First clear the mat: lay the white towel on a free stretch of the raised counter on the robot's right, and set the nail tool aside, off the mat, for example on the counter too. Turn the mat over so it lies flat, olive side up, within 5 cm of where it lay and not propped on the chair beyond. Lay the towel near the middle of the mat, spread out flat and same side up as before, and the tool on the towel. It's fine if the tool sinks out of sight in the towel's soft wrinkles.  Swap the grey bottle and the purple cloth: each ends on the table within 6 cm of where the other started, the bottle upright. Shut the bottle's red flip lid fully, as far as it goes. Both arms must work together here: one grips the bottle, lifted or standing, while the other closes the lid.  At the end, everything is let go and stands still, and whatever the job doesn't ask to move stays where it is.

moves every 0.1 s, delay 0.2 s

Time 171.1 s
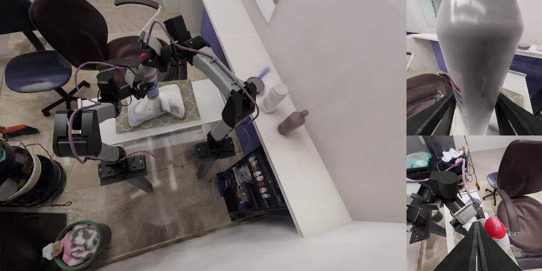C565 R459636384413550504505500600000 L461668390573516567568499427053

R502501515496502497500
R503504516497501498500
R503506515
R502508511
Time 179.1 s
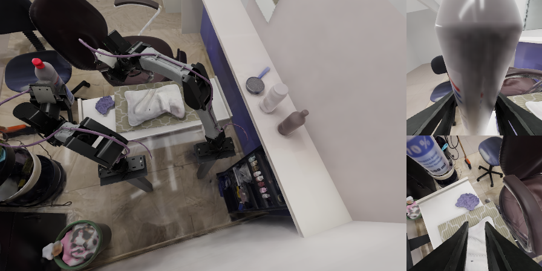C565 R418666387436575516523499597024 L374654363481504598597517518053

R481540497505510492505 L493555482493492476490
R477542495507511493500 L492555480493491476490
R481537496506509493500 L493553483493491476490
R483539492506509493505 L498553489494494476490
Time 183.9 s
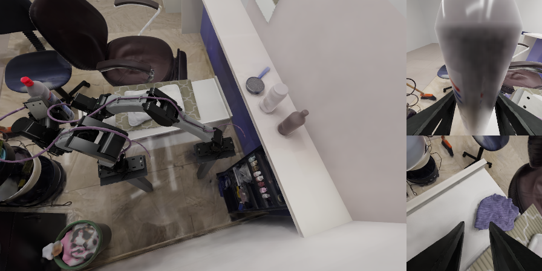C565 R392707367454578543539475588036 L367668353467517593594499534053

R496522505
R497524505
R499528505499498498500
R501528504499498497500
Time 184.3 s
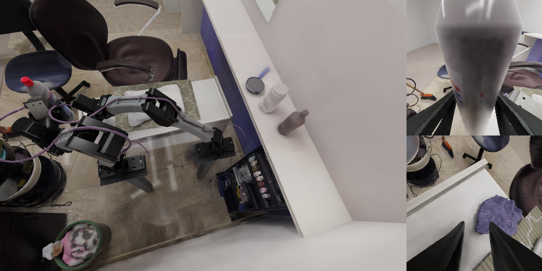C565 R391709367452577543540475588036 L367668353467517593594499534053

R502527504499498496500
R503526504499499496500
R503525504499499496500
R503524504500499496500
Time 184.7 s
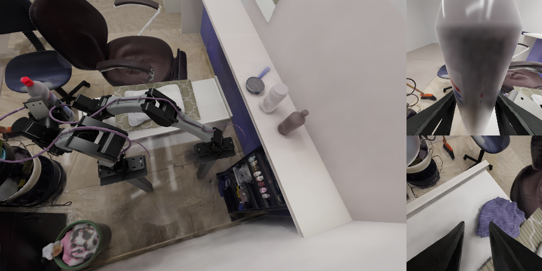C565 R390710367451576542539476589036 L367668353467517593594499534053

R503524504500499496500
R504521504500499496500
R503514503
R501504501
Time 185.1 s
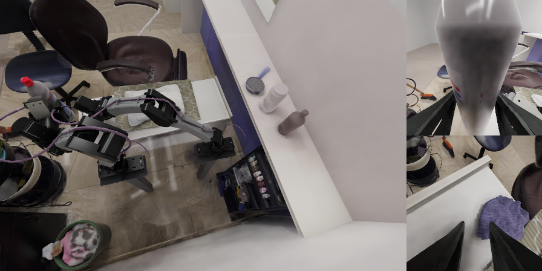C565 R390714368452577542538475589036 L367668353467517593594499534053

hold
R499498499
R499498499
hold
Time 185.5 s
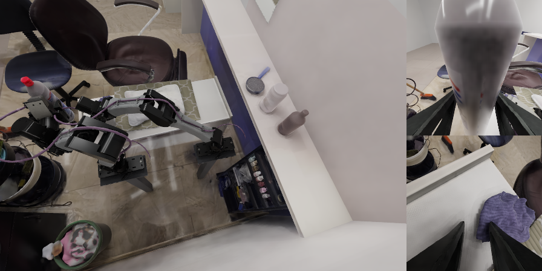C565 R391716369454578542537475589036 L367668353467517593594499534053

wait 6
R500503500
R500508500
R500508500
R501508500
R502508500499500499463
R502508500499500499463
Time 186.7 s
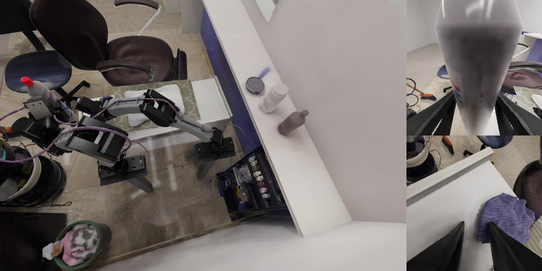C565 R391716369453578542538475589036 L367668353467517593594499534053

R503509499499500499483
R503509499499500499492
R503507499500500499492
R504507499499500498492
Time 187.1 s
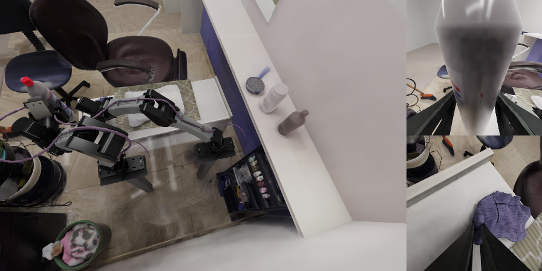C565 R390716369452577542538475589008 L367668353467517593594499534053

R506493503
R508480508499500497492
R510469511499500497492
R511458514
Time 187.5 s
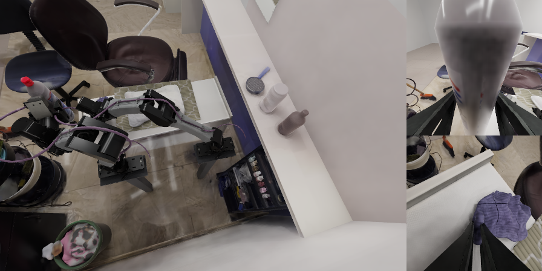C565 R390716369451577542538476589008 L367668353467517593594499534053

R508459512
R503460507
R498460503502500504492
R495460502502499505492
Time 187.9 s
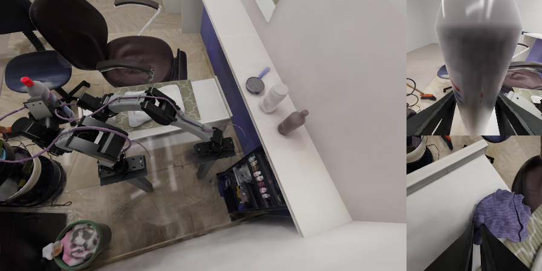C565 R394716372457581540537475590008 L367668353467517593594499534053

R494459503502499506492
R494459502502499506492
R492461501502500507492
R491468502502500507492
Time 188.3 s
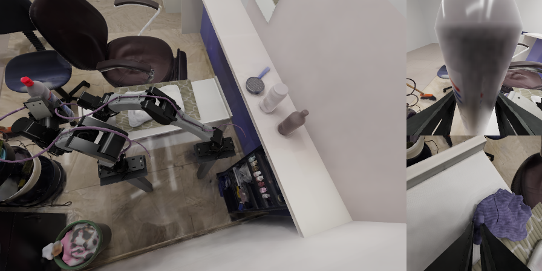C565 R395715372458582540536475590008 L367668353467517593594499534053

R494482502502500505492
R498498502
R500507501
R501509501
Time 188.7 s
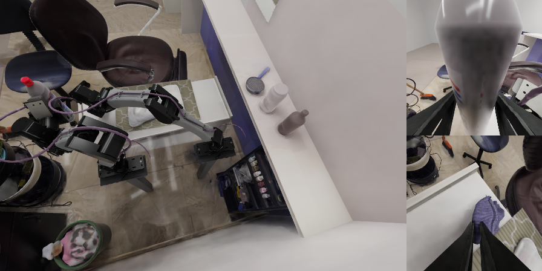C565 R393704373453578541538476589008 L367668353467517593594499534053

R501509501
R501509501
R502509501
R502509500
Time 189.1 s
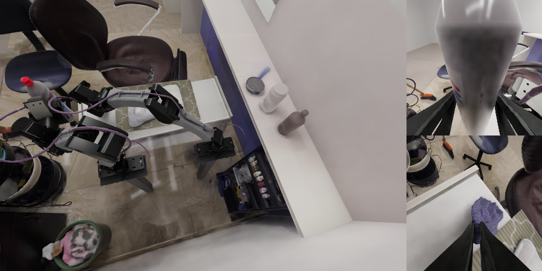C565 R392704373452577541538476589008 L367668353467517593594499534053

R502509500
R502507500
R501506501
R501505501
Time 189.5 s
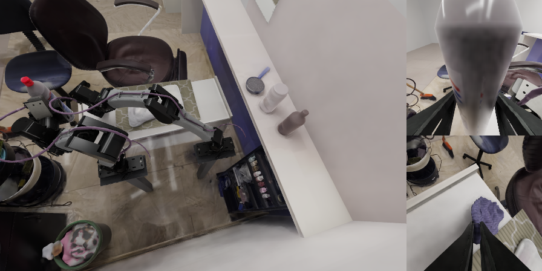C565 R392704373452577541538476589008 L367668353467517593594499534053

R501505500
R501505500
R502491501
R503477503501499500492
R504462504502499501492
R503447505502499503492
R503433507503499505492
R502435506503499506492
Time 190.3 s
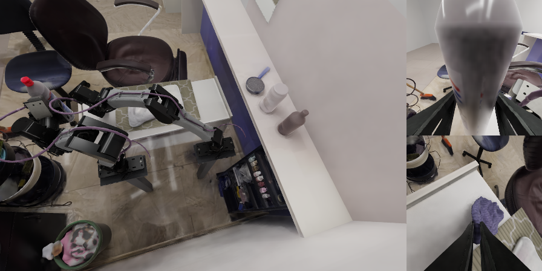C565 R394704373454579541536474590008 L367668353467517593594499534053

R506430508503499507492
R510428511503499506492
R513425513503499506492
R510434511503500506492
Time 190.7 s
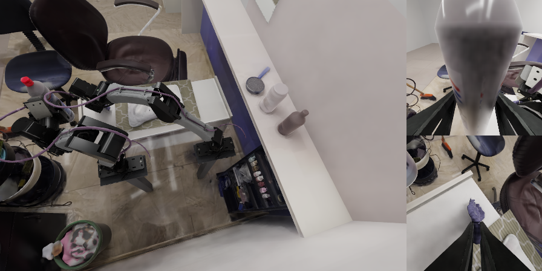C565 R394694375453577542536473589008 L367668353467517593594499534053

R516440514502500505492
R522446518502501504492
R529447523502502503492
R524453519501501503492
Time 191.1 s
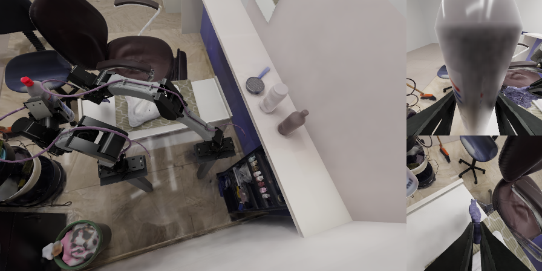C565 R397683380452575545537471588008 L367668353467517593594499534053

R527460520501501502492
R529469519500501501492
R533474522500501500492
R526473515
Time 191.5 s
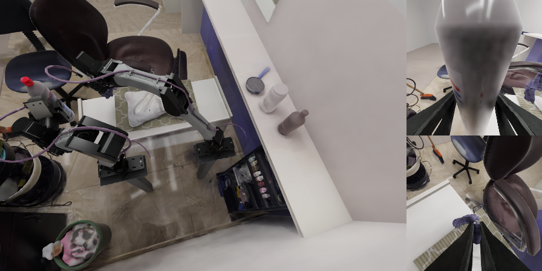C565 R404675389454574548541469586008 L367668353467517593594499534053

R527470518500501502492
R528470519500501502492
R533471522500502502492
R526473514
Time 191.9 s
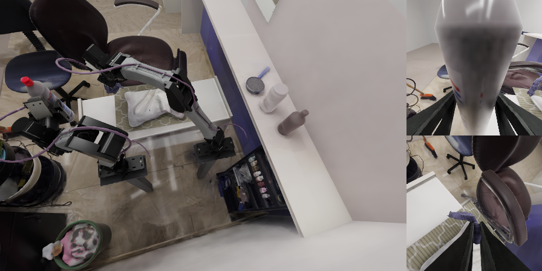C565 R413674397459576550543468584008 L367668353467517593594499534053

R529473515500501502492
R529473515500501502492
R535473517499501501492
R527473511
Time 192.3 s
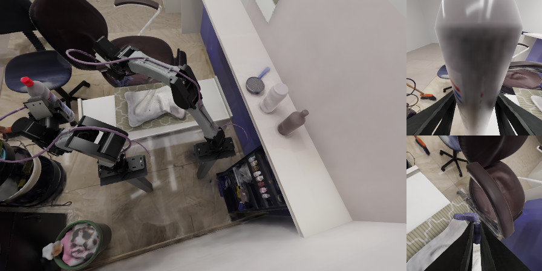C565 R422673405463577552546467582008 L367668353467517593594499534053

R531474512500501502492
R533476511500501501492
R537477512500501501492
R527475508
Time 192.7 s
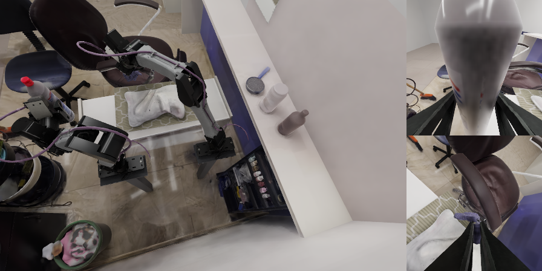C565 R431671412466578553549466580008 L367668353467517593594499534053

R531476509500501502492
R533476508500501502492
R539478509500502502492
R530478504
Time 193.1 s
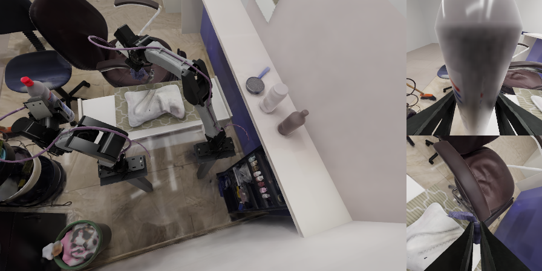C565 R442670418471579554551465579008 L367668353467517593594499534053

R532477505500501502492
R533478505500501502492
R539480505500502502492
R532481502
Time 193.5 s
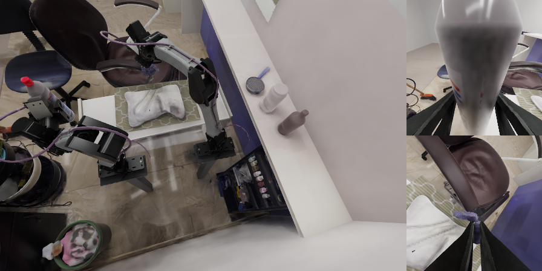C565 R453669423475580555554464576008 L367668353467517593594499534053

R533480502500501502492
R534480501500501502492
R539482500500501501492
R531482497
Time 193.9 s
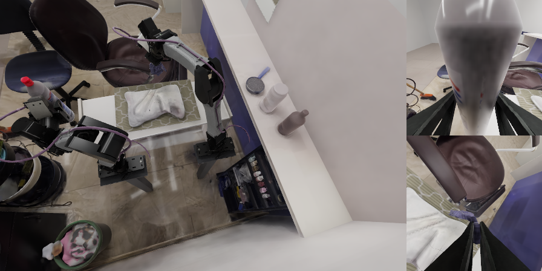C565 R465668426479581555557464574008 L367668353467517593594499534053

R533483497500501502492
R535484495500501502492
R540486495499502501492
R531484495
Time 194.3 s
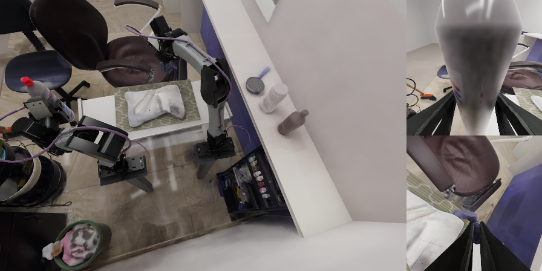C565 R477668428483582555559463572008 L367668353467517593594499534053

R531484494500501502492
R534487491500501502492
R540490489499502501492
R531487491
